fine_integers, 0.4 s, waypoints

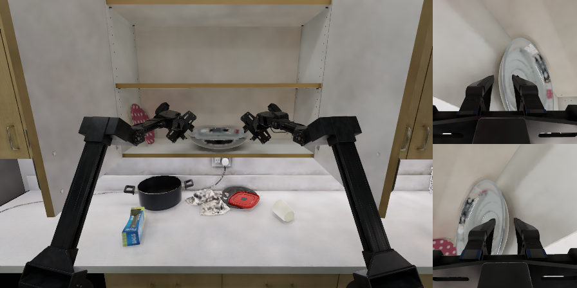R 680 -139 421, 87 11 -48, -30 -64 -70, 33. L 681 146 425, 87 -11 -47, 30 -64 70, 34. Camera -289 1 627, 97 1 -25, 1 -100 0
68018,-13938,42127,-21479,9113,-12023,3326,68129,14590,42485,21438,9041,12042,3366

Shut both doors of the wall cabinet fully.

51986,-15128,41916,-21853,7215,-14684,3379,51711,15805,41433,21906,7308,14620,3430
